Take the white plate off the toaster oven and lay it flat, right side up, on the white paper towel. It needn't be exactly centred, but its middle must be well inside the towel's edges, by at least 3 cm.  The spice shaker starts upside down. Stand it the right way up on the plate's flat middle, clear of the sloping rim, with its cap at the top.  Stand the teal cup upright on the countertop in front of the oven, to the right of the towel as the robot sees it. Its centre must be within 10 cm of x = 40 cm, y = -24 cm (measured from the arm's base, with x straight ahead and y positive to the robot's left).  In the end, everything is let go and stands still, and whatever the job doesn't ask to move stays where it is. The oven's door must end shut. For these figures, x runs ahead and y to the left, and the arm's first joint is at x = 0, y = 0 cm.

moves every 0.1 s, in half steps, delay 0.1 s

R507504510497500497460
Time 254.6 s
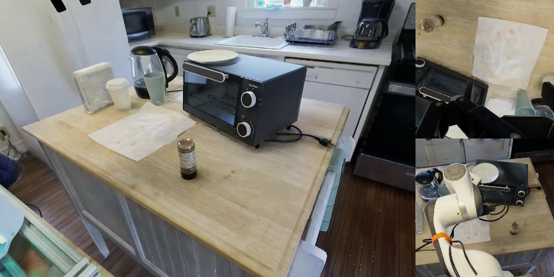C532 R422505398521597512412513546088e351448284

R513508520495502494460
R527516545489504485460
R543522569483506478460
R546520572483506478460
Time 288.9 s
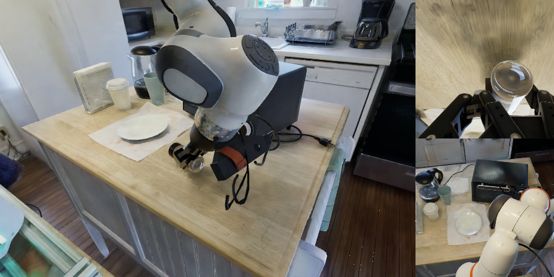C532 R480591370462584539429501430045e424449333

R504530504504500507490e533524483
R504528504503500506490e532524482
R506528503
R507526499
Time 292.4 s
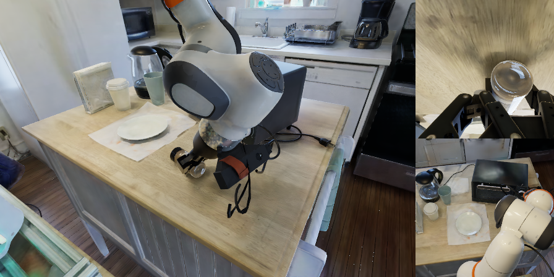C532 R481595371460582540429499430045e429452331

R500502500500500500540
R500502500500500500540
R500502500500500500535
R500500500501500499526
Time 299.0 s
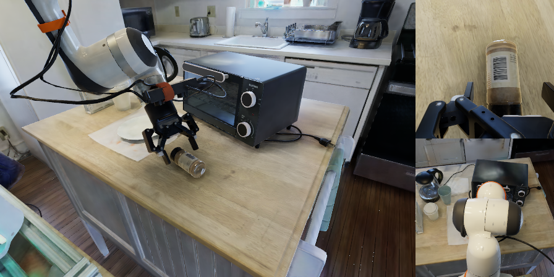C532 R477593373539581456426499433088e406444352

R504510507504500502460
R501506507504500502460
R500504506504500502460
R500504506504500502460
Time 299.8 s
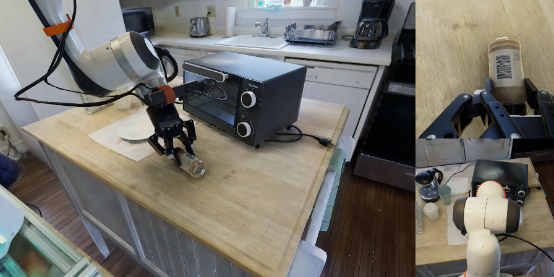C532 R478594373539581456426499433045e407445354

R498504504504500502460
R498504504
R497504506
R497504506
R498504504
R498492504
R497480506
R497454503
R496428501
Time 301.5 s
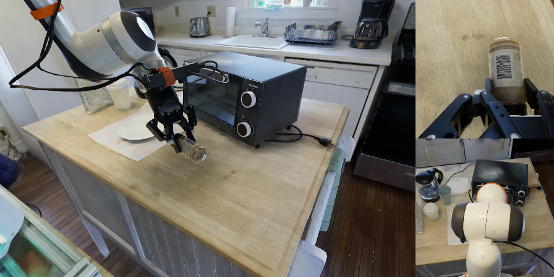C532 R479584375540582458426502433045e401440347

R489486491
R490488492
R492488494
R492488494
R492488494
R492488494
R492488494
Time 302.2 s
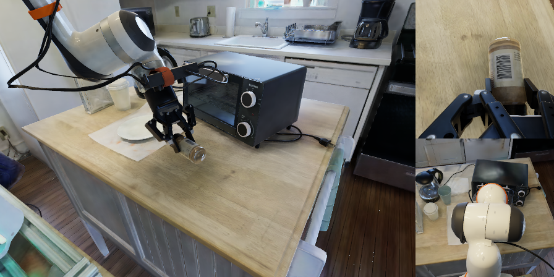C532 R478584375539582458426501433045e401440347

R492488494
R495490494
R497494497
R500498497
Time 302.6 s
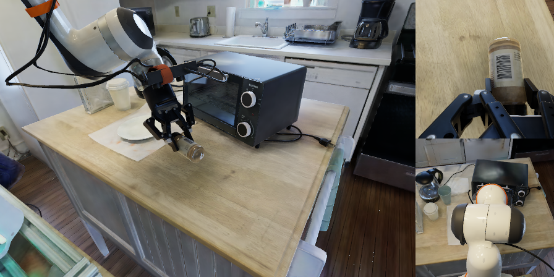C532 R478582374539582458426500433045e400440346

R499500499
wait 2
R496498504504500504490
R492494510507500507490
R479486524518500516490
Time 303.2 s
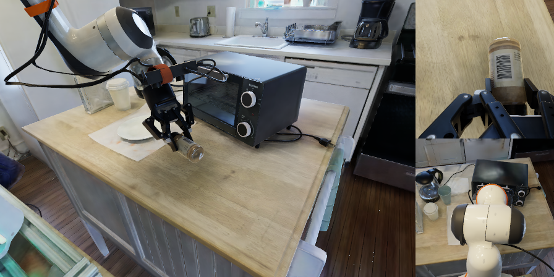C532 R477582374538582458426500433045e399439345

R470480538526498523490
R461474552537498529490
R457472560542496532490
R454474563545496535490
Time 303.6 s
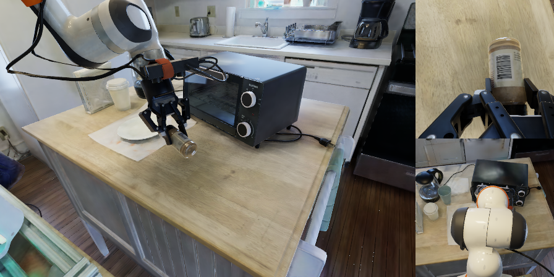C532 R471579380524592469425497434045e396437341

R453480564546496534490
R453488567545498532490
R455494567544498531490
R457498569544498531490
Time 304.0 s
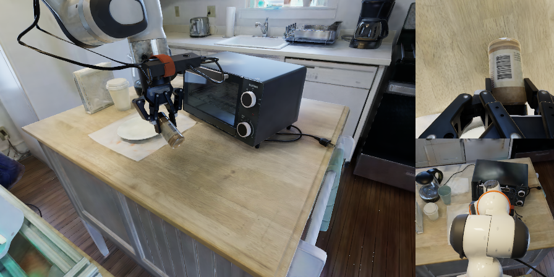C532 R462576390504599490426496433045e392436336

R460500569544498531490
R460500569542498529490
R461500567542498529490
R457500566539498532490
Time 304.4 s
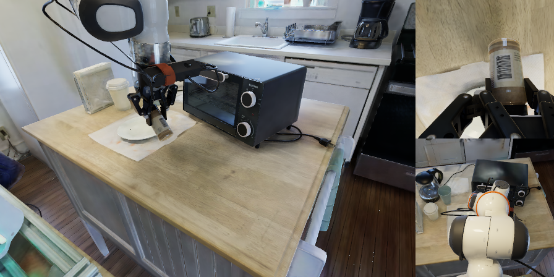C532 R454575400486598513427499432045e392435336

R457502566539498535490
R460502569539500535490
R465504572538500536490
R469508571536500534490
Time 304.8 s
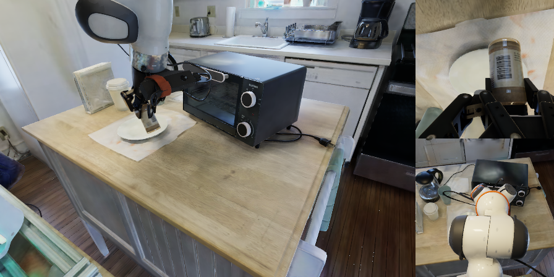C532 R443573410468588534427500432045e393436337

R474512569538500536490
R474514569538500536490
R474518567536500537490
R489520548523500525490
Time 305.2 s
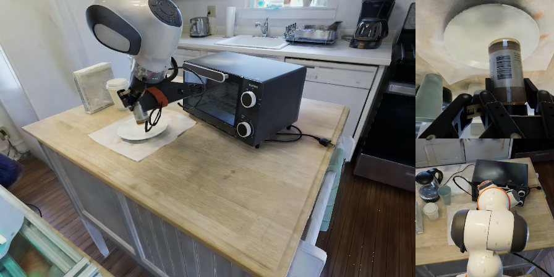C532 R435571420452571551427501432045e397438341

R495528539519500521490
R494532538517500519490
R498542531515500516490
R505552520508500512490
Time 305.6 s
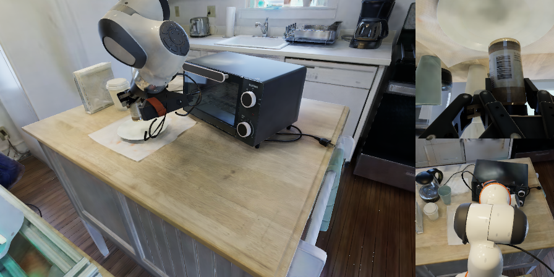C532 R432571425446561558427501431045e402440345

R512552511504500507490
R515550508
R515544505
R515542502
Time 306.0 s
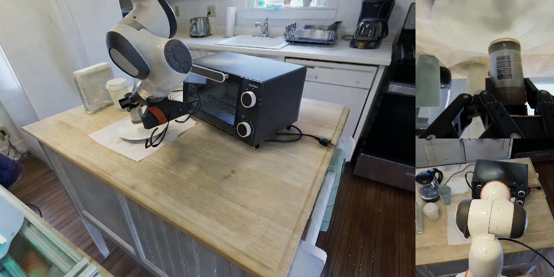C532 R431576427444557560428501431045e407443349

R515538502
R516538499
R516540499
R516538499
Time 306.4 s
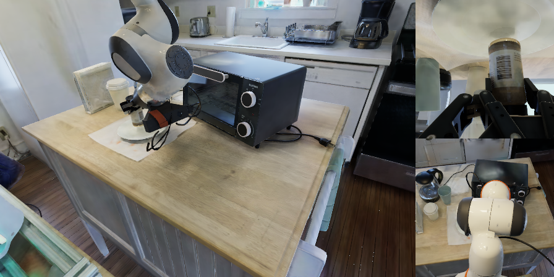C532 R431578427444557560428502431045e408444350

R516536499
R516534499
R516530499
R516528499
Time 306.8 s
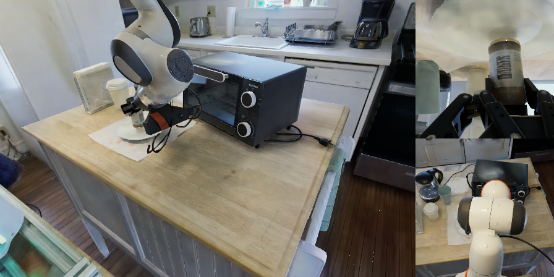C532 R431580427444557560428501431045e409445351

R516526499
R516526499
R513524499
R510520499
